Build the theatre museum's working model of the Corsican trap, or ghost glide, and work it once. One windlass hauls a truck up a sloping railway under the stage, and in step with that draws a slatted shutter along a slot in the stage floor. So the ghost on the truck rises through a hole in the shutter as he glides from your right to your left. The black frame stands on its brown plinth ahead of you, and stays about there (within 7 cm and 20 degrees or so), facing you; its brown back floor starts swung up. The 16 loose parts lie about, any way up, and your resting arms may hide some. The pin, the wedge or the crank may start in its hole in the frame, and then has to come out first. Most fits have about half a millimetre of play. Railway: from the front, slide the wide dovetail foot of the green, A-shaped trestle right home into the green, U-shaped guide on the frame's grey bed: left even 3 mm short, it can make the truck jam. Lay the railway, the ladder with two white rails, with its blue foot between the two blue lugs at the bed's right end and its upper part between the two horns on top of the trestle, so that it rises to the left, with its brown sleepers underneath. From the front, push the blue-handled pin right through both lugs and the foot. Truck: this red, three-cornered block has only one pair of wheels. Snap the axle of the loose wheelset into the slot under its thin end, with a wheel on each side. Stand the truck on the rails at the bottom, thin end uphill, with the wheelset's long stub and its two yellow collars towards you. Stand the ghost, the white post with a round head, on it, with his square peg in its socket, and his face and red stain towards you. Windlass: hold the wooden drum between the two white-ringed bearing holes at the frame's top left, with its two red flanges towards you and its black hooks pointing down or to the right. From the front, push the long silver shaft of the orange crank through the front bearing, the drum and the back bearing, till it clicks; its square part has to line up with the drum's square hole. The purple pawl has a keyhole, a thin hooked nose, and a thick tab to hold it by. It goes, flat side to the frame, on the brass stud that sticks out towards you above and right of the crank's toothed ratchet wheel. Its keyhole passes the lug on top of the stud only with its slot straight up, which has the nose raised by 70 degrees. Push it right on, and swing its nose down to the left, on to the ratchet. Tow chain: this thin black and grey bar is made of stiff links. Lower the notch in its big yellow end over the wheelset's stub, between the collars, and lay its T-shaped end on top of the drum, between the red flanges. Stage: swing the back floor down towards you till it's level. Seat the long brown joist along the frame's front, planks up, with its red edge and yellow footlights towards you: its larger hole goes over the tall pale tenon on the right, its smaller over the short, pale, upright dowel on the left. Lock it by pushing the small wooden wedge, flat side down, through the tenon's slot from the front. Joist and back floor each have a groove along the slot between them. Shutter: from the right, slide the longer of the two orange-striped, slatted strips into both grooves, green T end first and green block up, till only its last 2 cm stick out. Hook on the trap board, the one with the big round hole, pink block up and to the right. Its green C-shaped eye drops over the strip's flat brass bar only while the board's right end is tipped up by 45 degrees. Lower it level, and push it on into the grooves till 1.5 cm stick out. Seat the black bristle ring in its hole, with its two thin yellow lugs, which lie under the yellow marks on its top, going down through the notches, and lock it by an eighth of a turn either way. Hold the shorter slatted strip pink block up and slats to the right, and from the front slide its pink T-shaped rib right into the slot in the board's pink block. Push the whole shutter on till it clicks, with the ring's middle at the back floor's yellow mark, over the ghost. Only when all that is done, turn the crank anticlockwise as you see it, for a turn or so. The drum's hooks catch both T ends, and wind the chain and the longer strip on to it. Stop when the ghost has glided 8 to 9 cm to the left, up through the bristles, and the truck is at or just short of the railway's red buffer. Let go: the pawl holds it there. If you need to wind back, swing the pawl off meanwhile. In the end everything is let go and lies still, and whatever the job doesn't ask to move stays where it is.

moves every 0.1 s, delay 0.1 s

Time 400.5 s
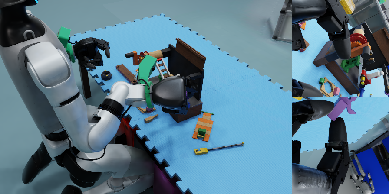C538 R532624410555575537580441499010e473621367 L468623457558518421422540452051e391607464

R498478512496493487494
R498480511497494488494
R498480510497495488494
R497480512497494487494
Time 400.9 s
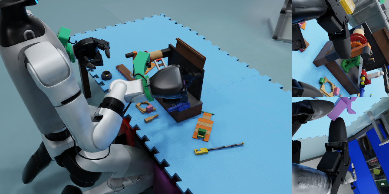C538 R531619414560570538573432510010e475620367 L468623457558518421422540452051e391607464

R496479513496493486494
R494479514496493486494
R493480514496493487494
R492482514496493487494
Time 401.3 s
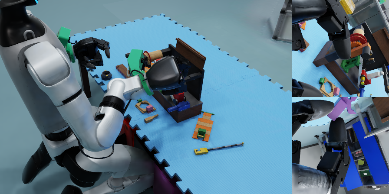C538 R529614419565564541561424521010e478618366 L468623457558518421422540452051e391607464

R492484514495493487494
R490485516495492487494
R488485517495491486494
R485487519494489485494
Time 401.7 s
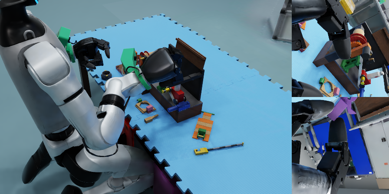C538 R525611425568559544549419532010e480617367 L468623457558518421422540452051e391607464

R482487521493488483494
R479489523492487482494
R477490523492486482494
R476493522492486482494
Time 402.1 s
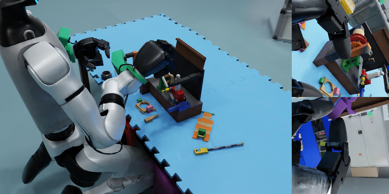C538 R518609432569552550528416547010e482616367 L468623457558518421422540452051e391607464

R475494521492486482494
R476497519492487483494
R477498517493487484494
R481499514494489486494e501500502
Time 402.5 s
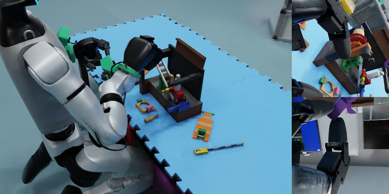C538 R509609439568546558504419559010e484614367 L468623457558518421422540452051e391607464

R484499512495491487494e501500503
R488499510496493488494
R489500509496494490494
R491500508496494491494
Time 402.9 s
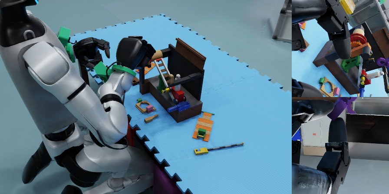C538 R504610443566543562490423563010e484614368 L468623457558518421422540452051e391607464

R492500507496495491494
R494501506497495491494
R495501505497496492494
R498499503499497494494
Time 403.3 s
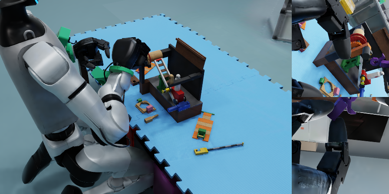C538 R500612445564541564479429567010e485613368 L468623457558518421422540452051e391607464

R499498503499498494494
R500498504499498494494
R499498504499498494494
R499499504498498494494
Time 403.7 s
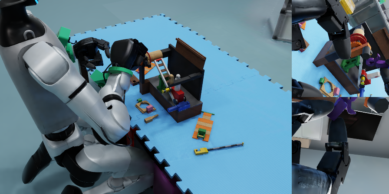C538 R499614446564541565474432568010e486613369 L468623457558518421422540452051e391607464

R499500504498498494494
R501499503499498495494
R502497502500499496494
R503495501501500497494
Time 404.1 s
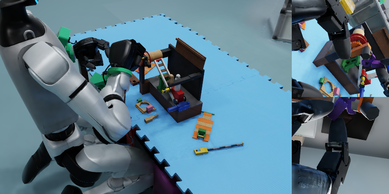C538 R498615447563541566469435570010e486612369 L468623457559518421422540452051e391607464

R504494501502501498494
R504494501502501498494
R505494501502501498494
R504494501
R503496500
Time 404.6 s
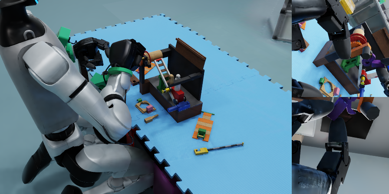C538 R498614447564540566468435569010e487612369 L468623457559518421422540452051e391607464

R501498500
hold
hold
hold
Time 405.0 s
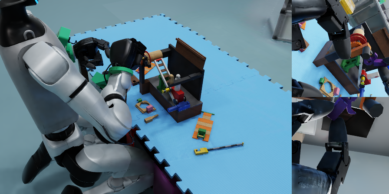C538 R499614447564539566468435569010e487612369 L468623457559518421422540452051e391607464

R503500501499500499494
R505499503499499499494
R506499504
R507501504
R505502502
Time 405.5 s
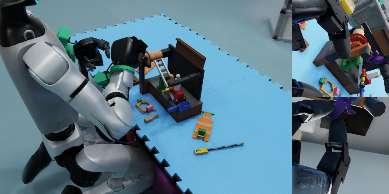C538 R500613448564538567466436569010e488611370 L468623457559518421422540452051e391607464

R503502501
hold
hold
hold
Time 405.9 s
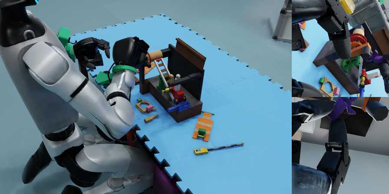C538 R501614448564538567466436569010e488611370 L468623457559518421422540452051e391607464

hold
R502500501
R504500502
R505500503
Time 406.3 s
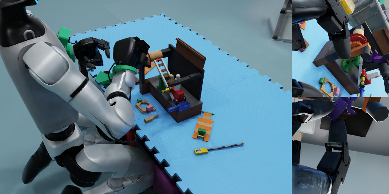C538 R501614449564538567466436569010e488611370 L468623457559518421422540452051e391607464

R505501503499500501494
R505500503
R505500502
R506500502
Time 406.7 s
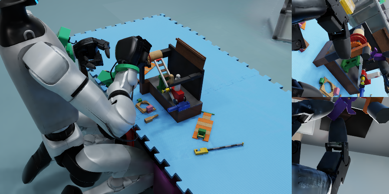C538 R503614450564539566467436570010e489611371 L468623457559518421422540452051e391607464

R506500503
R504500502
R502500501
hold
